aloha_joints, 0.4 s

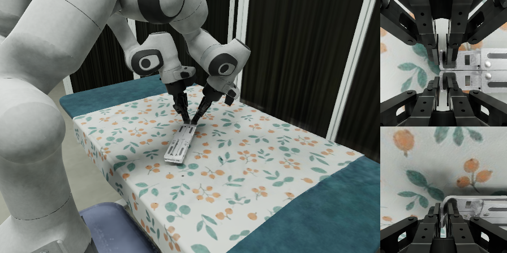R joints 10 44 9 -91 22 119 5, 583 25 55, -33 34 -88, -72 -69 0, 8. L joints 4 26 -20 -132 -1 170 -11, 551 59 56, 19 -20 -96, -74 -68 -1, 8. Camera 16 -750 528, 50 73 -47, 82 -57 0
[0.068, 0.447, -0.357, -2.305, -0.014, 2.967, -0.185, 0.10, 0.182, 0.761, 0.150, -1.591, 0.391, 2.082, 0.084, 0.10]

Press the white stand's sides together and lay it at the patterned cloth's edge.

[0.066, 0.438, -0.355, -2.304, -0.008, 2.951, -0.201, 0.00, 0.183, 0.745, 0.156, -1.616, 0.393, 2.097, 0.099, 0.00]
